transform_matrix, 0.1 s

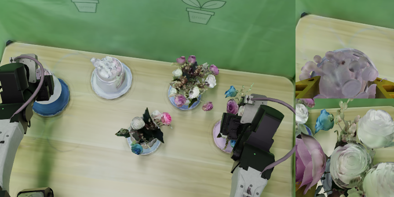R 324 -293 171, 64 -2 -77, -2 -100 1, 67. L 351 320 152, 67 17 -72, 24 -97 0, 52. Camera 15 -75 1081, 34 6 -94, 17 -99 0
right matrix: 0.772 -0.015 0.635 0.324 -0.006 -1.000 -0.017 -0.293 0.636 0.009 -0.772 0.171; gripper: 0.067
left matrix: 0.703 0.242 0.669 0.351 0.175 -0.970 0.168 0.320 0.689 -0.001 -0.724 0.152; gripper: 0.052

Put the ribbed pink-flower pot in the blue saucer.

right matrix: 0.796 -0.022 0.605 0.316 -0.017 -1.000 -0.015 -0.290 0.605 0.002 -0.796 0.152; gripper: 0.027
left matrix: 0.717 0.245 0.653 0.346 0.180 -0.970 0.166 0.320 0.674 -0.002 -0.739 0.140; gripper: 0.010
